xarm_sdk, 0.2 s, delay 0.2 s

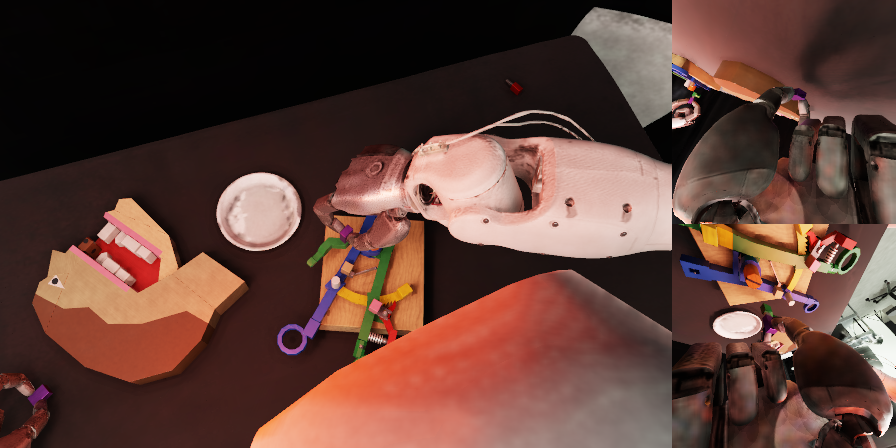R 412 -41 133, -7 23 -97, -95 -32 -1, 6, tips -46 -86 191, -46 -102 194, -28 -77 96, -8 -81 89, 9 -88 81. L 380 426 40, 30 -40 -87, 87 49 8, 12, tips -49 82 191, -48 104 192, -29 79 95, -10 81 92, 9 87 82. Camera 186 62 801, 34 -14 -93, -37 -93 0
right.set_servo_cartesian([411.5, -41.2, 132.9, -179.5, 14.0, -71.1])
right.set_gripper_position(57)
right.move_thumb(-45.7, -86.0, 191.1)
right.move_index(-45.6, -101.6, 193.7)
right.move_middle(-28.1, -76.8, 96.2)
right.move_ring(-8.0, -81.2, 89.4)
right.move_little(9.5, -88.5, 80.7)
left.set_servo_cartesian([380.1, 425.7, 39.5, 175.0, 29.6, 116.6])
left.set_gripper_position(104)
left.move_thumb(-49.0, 82.4, 191.3)
left.move_index(-48.4, 104.3, 192.2)
left.move_middle(-28.7, 78.7, 95.4)
left.move_ring(-9.7, 80.8, 91.6)
left.move_little(8.8, 87.5, 81.6)

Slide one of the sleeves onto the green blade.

right.set_servo_cartesian([412.6, 50.5, 78.4, -179.4, 14.4, -58.7])
right.set_gripper_position(0)
right.move_thumb(-46.2, -85.3, 191.6)
right.move_index(-45.6, -101.5, 193.7)
right.move_middle(-28.0, -76.6, 96.3)
left.set_servo_cartesian([380.2, 425.7, 39.7, 174.9, 29.6, 116.6])
left.set_gripper_position(0)
left.move_thumb(-49.2, 82.1, 191.4)
left.move_index(-48.4, 104.2, 192.2)
left.move_middle(-28.7, 78.7, 95.3)
